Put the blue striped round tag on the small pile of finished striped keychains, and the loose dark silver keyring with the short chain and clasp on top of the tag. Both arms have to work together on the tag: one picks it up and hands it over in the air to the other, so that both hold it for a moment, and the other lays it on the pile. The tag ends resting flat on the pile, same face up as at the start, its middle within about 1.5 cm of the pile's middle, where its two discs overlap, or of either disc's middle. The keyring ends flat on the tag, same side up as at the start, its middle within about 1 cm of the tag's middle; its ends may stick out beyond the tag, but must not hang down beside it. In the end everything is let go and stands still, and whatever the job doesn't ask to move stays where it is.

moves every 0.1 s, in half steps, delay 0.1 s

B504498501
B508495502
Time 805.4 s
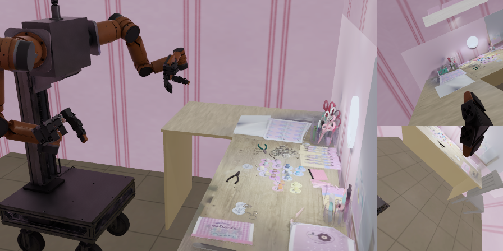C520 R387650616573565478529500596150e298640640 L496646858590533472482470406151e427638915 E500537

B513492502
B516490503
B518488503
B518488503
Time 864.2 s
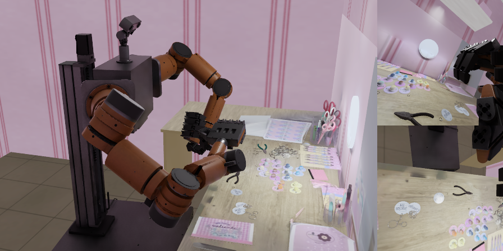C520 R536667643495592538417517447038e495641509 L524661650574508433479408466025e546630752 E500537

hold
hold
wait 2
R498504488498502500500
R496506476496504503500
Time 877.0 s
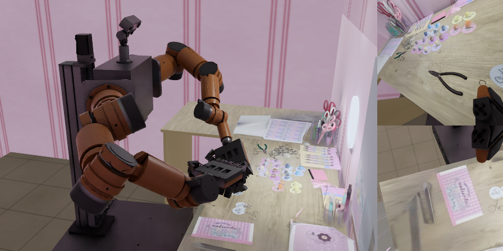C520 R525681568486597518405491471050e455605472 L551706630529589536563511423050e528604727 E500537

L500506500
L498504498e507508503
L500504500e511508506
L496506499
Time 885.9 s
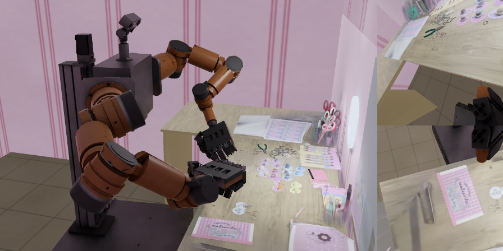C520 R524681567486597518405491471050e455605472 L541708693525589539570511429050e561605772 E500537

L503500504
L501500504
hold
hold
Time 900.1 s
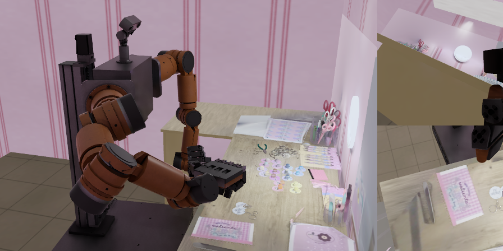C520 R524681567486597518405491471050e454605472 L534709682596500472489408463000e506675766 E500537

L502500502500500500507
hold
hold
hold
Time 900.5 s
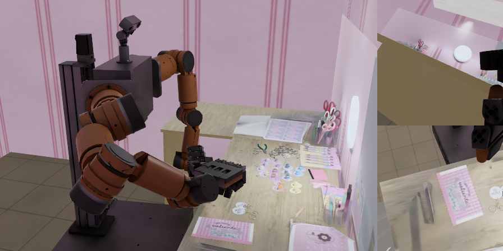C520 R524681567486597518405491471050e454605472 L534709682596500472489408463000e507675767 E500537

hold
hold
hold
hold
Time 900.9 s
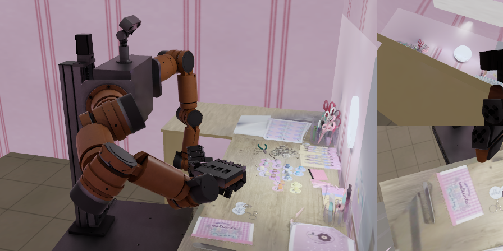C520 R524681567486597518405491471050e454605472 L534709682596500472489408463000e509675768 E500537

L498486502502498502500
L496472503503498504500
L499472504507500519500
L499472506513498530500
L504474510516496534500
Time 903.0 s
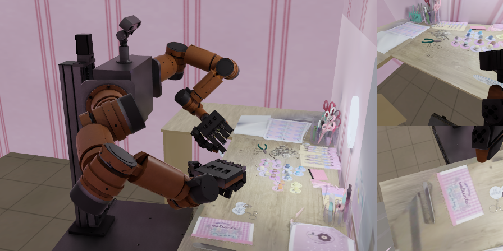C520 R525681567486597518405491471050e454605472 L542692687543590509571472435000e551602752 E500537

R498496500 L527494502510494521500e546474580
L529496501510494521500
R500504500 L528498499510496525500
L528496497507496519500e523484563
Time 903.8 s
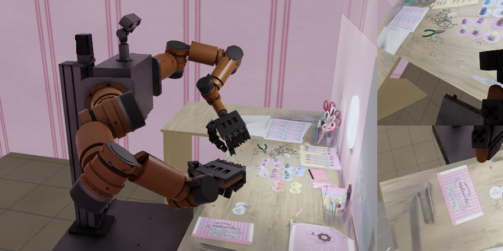C520 R524681567486597518405491471050e455605472 L552693687509596526578509438000e562592777 E500537

L522512498510496525500
L520510499508496521500
L514512500506498513500
L506516499506498509500
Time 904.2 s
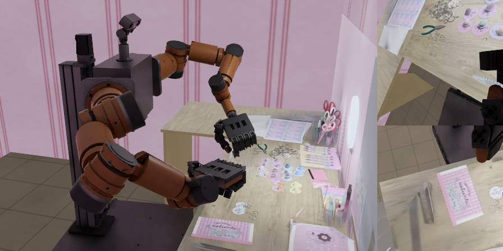C520 R524681567486597518405491471050e455605472 L556695687494595532577525441000e562590780 E500537

L502516500503498508500
L500514500503498508500
L502514500503498508500
L502512498503500506500
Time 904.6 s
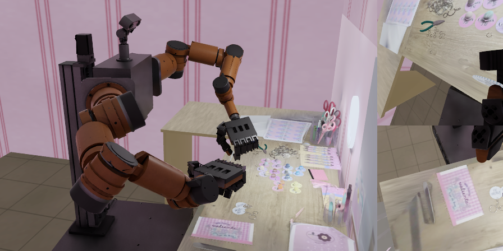C520 R524681567486597518405491471050e455605472 L557699687488593535576531443000e562591779 E500537

L500512500503500506500
L500508500
L502508500500500502500e496494488
L500508500e496494487
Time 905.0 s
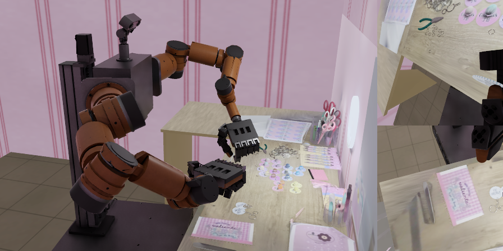C520 R524681567486597518405491471050e455605472 L557701687484592536575535444000e562592777 E500537

L500506502502500500500
L500506500
L500506500
L500506500500500502500
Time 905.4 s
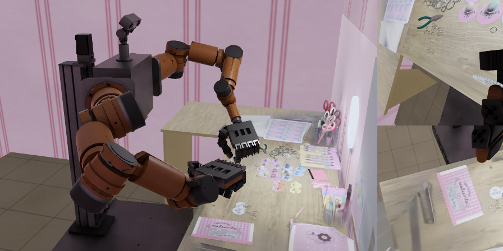C520 R524681567486597518405491471050e455605472 L557703687484592537575536444000e561592776 E500537

L500504500
L500504500
L498504500
L500504500
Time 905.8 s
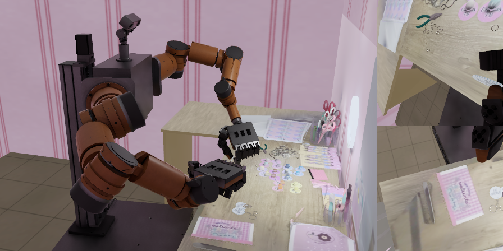C520 R524681567486597518405491471050e455605472 L557704687483591537575536444000e561593776 E500537

L500504500
L498504500e497496492
L500504500e496496490
L502504500
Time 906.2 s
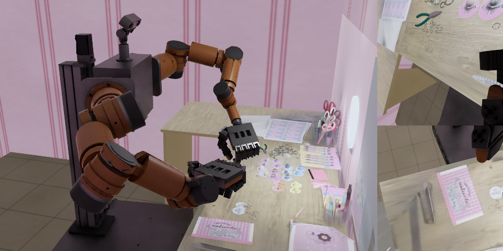C520 R524681567486597518405491471050e455605472 L557705687482591537575537444000e561593775 E500537

L500504500
L498504500
L500504500
hold
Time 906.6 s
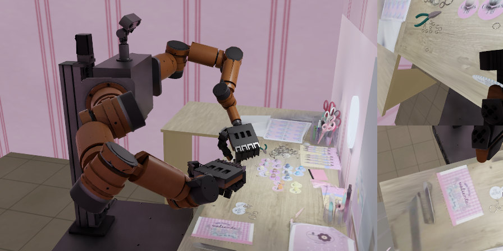C520 R524681567486597518405491471050e455605472 L557706687483591537575536444000e561593774 E500537

hold
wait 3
L498498500500500502490
L498496500
L500494500
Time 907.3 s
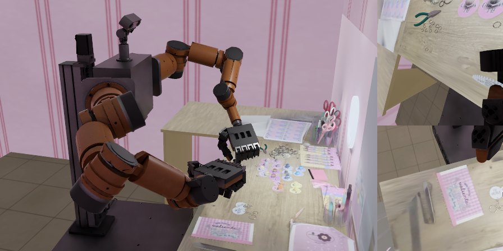C520 R524681567486597518405491471050e455605472 L557706687482591537574537444000e561594774 E500537

L500494500
hold
hold
L500500500500500500514
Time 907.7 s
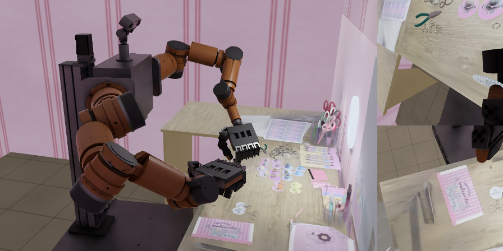C520 R524681567486597518405491471050e455605472 L557705687482591537574537444000e561593774 E500537

L500500500500500500508
hold
hold
hold
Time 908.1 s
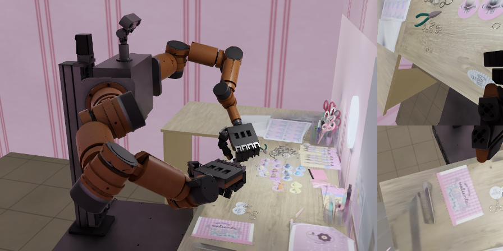C520 R524681567486597518405491471050e455605472 L557705687482591537574537444006e561593774 E500537

hold
hold
hold
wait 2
L500498500500500500509
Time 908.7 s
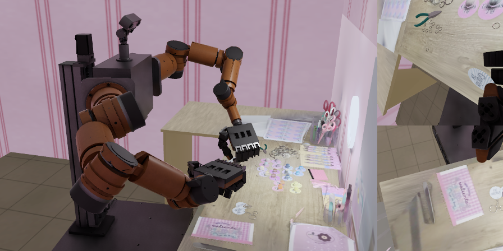C520 R524681567486597518405491471050e455605472 L557705687482591537574537444006e561593774 E500537

L500498500500500500509
hold
hold
hold
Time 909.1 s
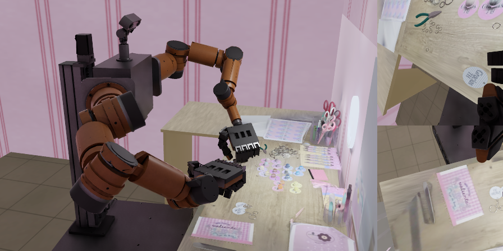C520 R524681567486597518405491471050e455605472 L557705687482591537574537444015e561593774 E500537

hold
hold
L500498500500500500511
L500496500500500500511
L500492500500500500513
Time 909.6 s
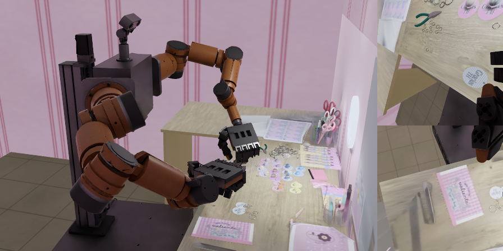C520 R524681567486597518405491471050e455605472 L557705687482591537574537444025e561593775 E500537

L500486500500500500509
L500478500500500500511
L500474500500500500507
L500470498500500500508
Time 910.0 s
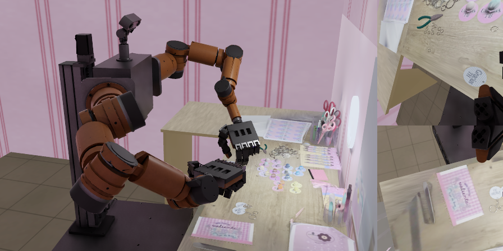C520 R524681567486597518405491471050e455605472 L557702687483591537574537444043e561591776 E500537

L502466498500500500506
L495478507499502494500
L490492514498506486500
L487500516498508486500
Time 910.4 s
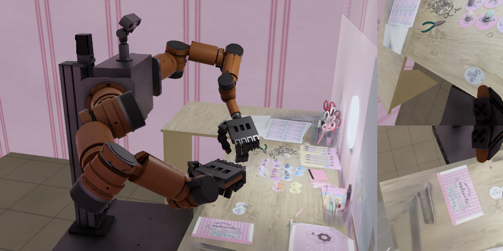C520 R524681567486597518405491471050e455605472 L557697688487592537575534443051e562590780 E500537

L488500514498506488500
L492500513498506490500e497490496
L492500513498506490500e497488494
L494498511500506488500
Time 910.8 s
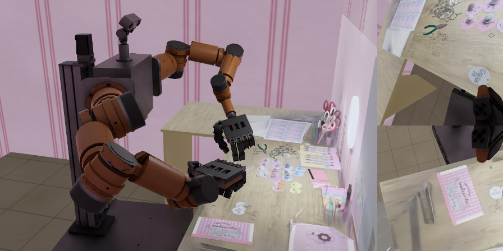C520 R524681567486597518405491471050e455605472 L555697691497593536575526439051e562590782 E500537

L491498510501504492500
L493498509499504492500
L493498509499504492500
L493500507499504494500
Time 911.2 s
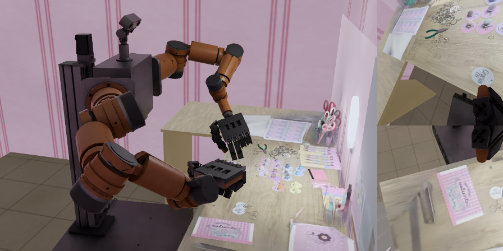C520 R524681567486597518405491471050e455605472 L553697693505593535574520436051e562590782 E500537

L495500505
L497500507499502496500
L497498507501502494500
L495500505501502496500
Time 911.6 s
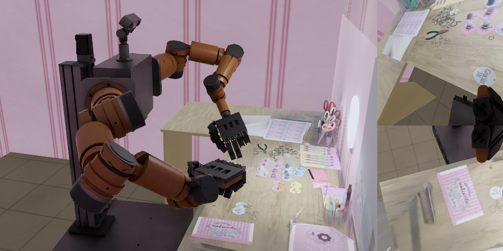C520 R524681567486597518405491471050e455605472 L553697694510593535573517434051e563591783 E500537

L496498503499502496500e504514513
L497498505e505516515
L495500505500502498500
L497500505
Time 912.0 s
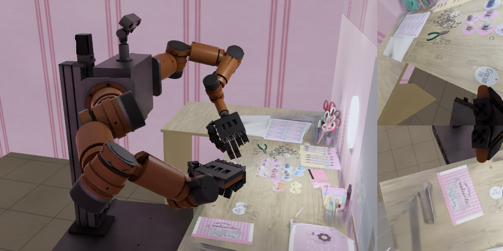C520 R524681567486597518405491471050e455605472 L552697695513593535573515433051e563593784 E500537

L497500505499502496500
L499500504
L497500505499502496500
L497498505
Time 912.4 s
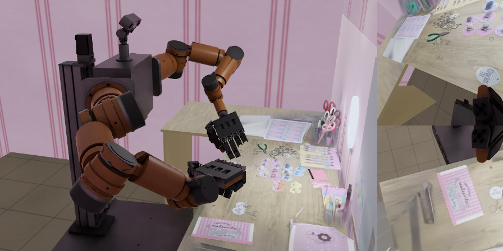C520 R524681567486597518405491471050e455605472 L551697696516593534572512432051e563594785 E500537

L497500505500502498500
L499500504499502496500
L499498504
L498498502
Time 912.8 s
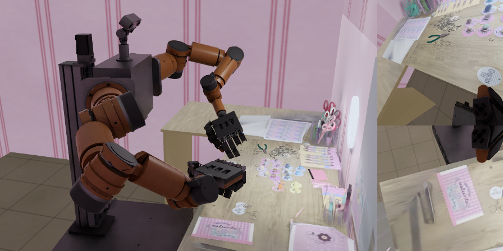C520 R524681567486597518405491471050e455605472 L551697697519592533571510431051e563595785 E500537

hold
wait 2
L501508504
L503516506
L503518508
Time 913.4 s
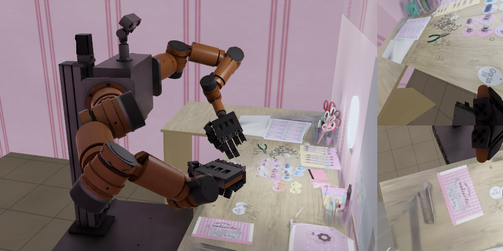C520 R524681567486597518405491471050e455605472 L551698697519592533571510431051e563595786 E500537

L503516508
L503510506
L503510504
L503512504
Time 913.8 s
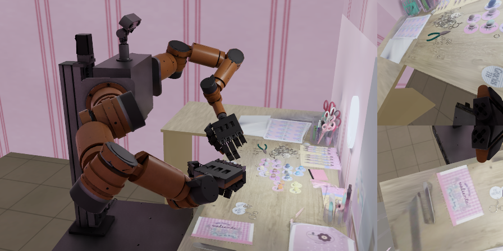C520 R524681567486597518405491471050e455605472 L552701699519592533571510431051e564598787 E500537

L501512506
L501510506
L501508504
L503508504500500498500
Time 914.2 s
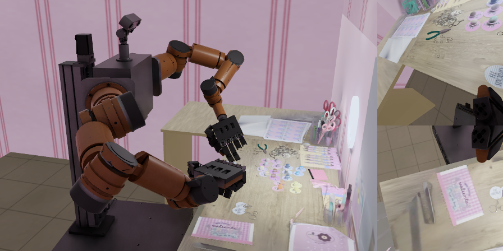C520 R524681567486597518405491471050e455605472 L552703699519592533571510431051e564600787 E500537

L503508504
L501508504
L500506502
hold
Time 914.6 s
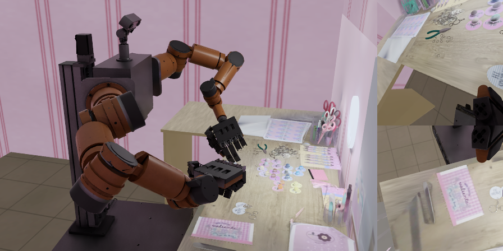C520 R524681567486597518405491471050e455605472 L552705700520592533571509431051e564602788 E500537

L500502502
L500504502
L500504500
L500504500
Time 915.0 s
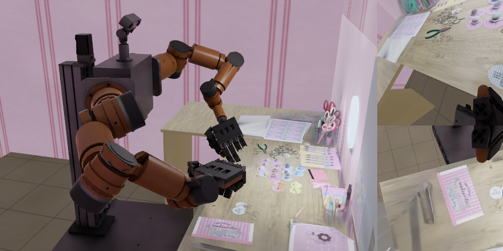C520 R524681567486597518405491471050e455605472 L553706700520592533572509431051e564602788 E500537

L500504500
L500506500
L498504500
L498504502
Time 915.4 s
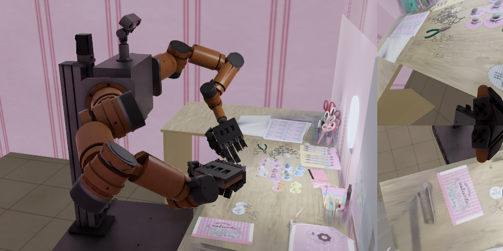C520 R524681567486597518405491471050e455605472 L553707700520592533572509431050e564603787 E500537

L500504500
L500504500e498498490
L498504500
L500504500
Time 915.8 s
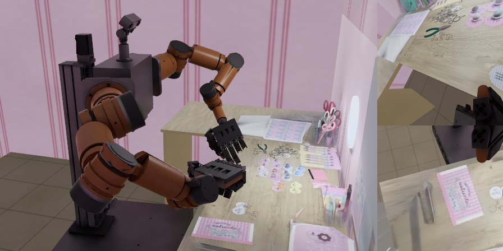C520 R524681567486597518405491471050e455605472 L553708700520592533572509431050e564603787 E500537

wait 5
L498500502
hold
L489500498
L483500493
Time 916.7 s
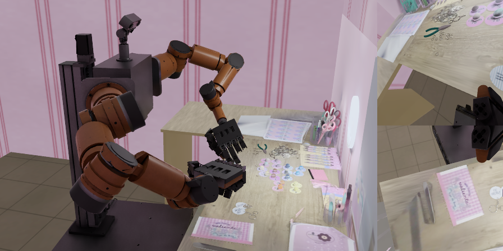C520 R524681567486597518405491471050e455605472 L552708700520592533572509431050e564604786 E500537

L483500493
L485500494
L485500494
L487500496500502502500
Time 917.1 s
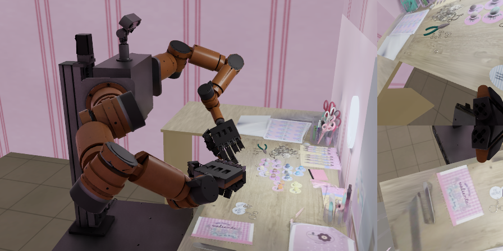C520 R524681567486597518405491471050e455605472 L549708699520592533572509431050e563605784 E500537

L489500496
L491500495
L489500494
L491500495
